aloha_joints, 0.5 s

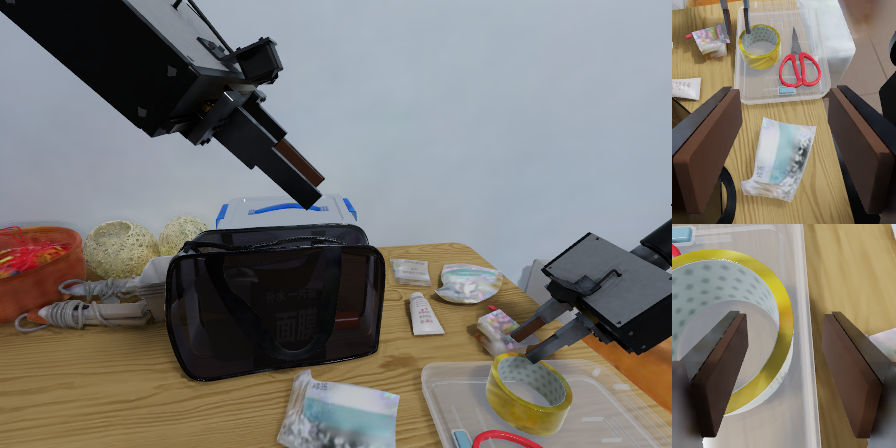R joints 21 41 -2 -102 133 67 -38, 460 -257 73, -3 67 -74, 100 1 -3, 31. L joints -48 78 -18 -87 -137 69 -4, 361 29 322, 1 -71 -71, -100 -1 0, 36. Torso joints 237. Base. Camera 119 1 389, 92 1 -39, 2 -100 1
[-0.845, 1.354, -0.318, -1.512, -2.398, 1.201, -0.076, 0.48, 0.358, 0.722, -0.038, -1.788, 2.320, 1.164, -0.667, 0.42, 0.237, 0.000, 0.000, 0.000]

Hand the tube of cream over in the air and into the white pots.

[-0.845, 1.354, -0.318, -1.512, -2.398, 1.201, -0.076, 0.48, 0.431, 0.787, 0.012, -1.656, 2.378, 1.273, -0.652, 0.42, 0.237, 0.000, 0.000, 0.000]
